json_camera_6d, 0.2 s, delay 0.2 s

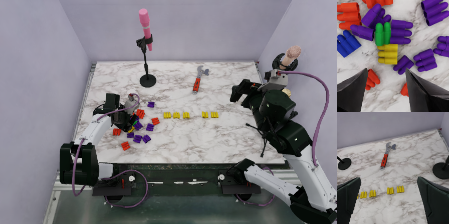R 289 -86 683, 3 -77 63, 98 14 13, 87. L -221 67 976, 29 10 95, 78 56 -30, 55. Camera 947, 0 -51 -86
{"right": {"position": [0.289, -0.086, 0.683], "rotation": [0.190, -0.617, -0.764, 0.981, 0.142, 0.130], "gripper": 0.087}, "left": {"position": [-0.221, 0.067, 0.976], "rotation": [0.557, -0.826, -0.088, 0.777, 0.555, -0.297], "gripper": 0.055}}

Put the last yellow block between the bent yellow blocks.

{"right": {"position": [0.289, -0.086, 0.683], "rotation": [0.191, -0.616, -0.764, 0.981, 0.142, 0.131], "gripper": 0.087}, "left": {"position": [-0.222, 0.071, 0.996], "rotation": [0.550, -0.831, -0.083, 0.777, 0.545, -0.316], "gripper": 0.055}}
